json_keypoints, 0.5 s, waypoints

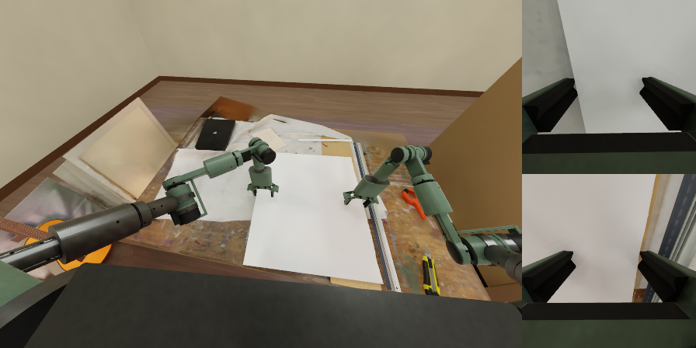R 587 -384 18, 0 9 -100, -5 -99 -9, 75. L 613 58 16, -1 -7 -100, -6 -100 7, 75. Base. Head 5 50. Camera 104 4 778, 65 8 -76, 9 -100 -3
{"right": {"points": [586.4, -394.2, 137.3, 589.4, -336.3, 21.9, 584.3, -431.2, 13.6]}, "left": {"points": [614.0, 66.9, 135.9, 610.1, 10.6, 19.7, 615.4, 105.6, 12.7]}, "base": [0.0, 0.0, 0.000], "head": [0.087, 0.873]}

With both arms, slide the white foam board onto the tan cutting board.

{"right": {"points": [586.7, -400.0, 127.4, 589.2, -341.3, 12.4, 584.7, -436.2, 3.5]}, "left": {"points": [616.2, 71.5, 126.0, 612.2, 14.3, 10.3, 617.4, 109.2, 2.4]}, "base": [0.0, 0.0, -0.003], "head": [0.085, 0.871]}
